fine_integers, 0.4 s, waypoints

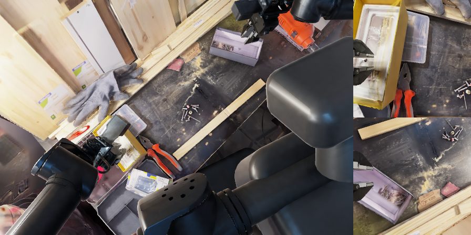R 415 -205 145, 4 26 -97, 99 -14 0, 20. L 270 340 73, 13 -31 -94, -91 -41 1, 14. Camera 63 232 956, 24 -12 -96, -44 -90 0
41467,-20466,14485,-22277,-19404,-2989,1961,26989,33969,7282,24559,-15860,4159,1444

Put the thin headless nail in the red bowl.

41447,-20478,14478,-22284,-19371,-2962,1901,27177,29347,13035,26879,-12760,4345,1451
